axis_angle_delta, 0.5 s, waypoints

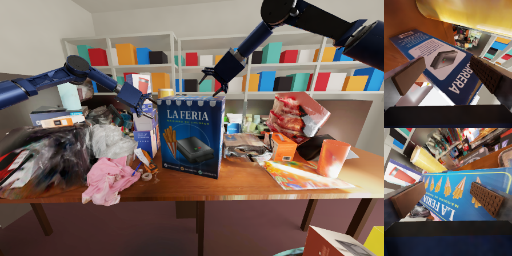R 599 -78 409, 63 51 -59, 3 -77 -64, 75. L 647 176 304, 44 -68 -59, 61 -25 75, 75. Base. Camera 2 1 401, 96 -2 -28, -2 -100 -1

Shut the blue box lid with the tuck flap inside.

right position: 0.0 0.0 -0.4; gripper: 7.5
left position: 0.0 0.0 0.0
base: 0.0 0.0 0.0
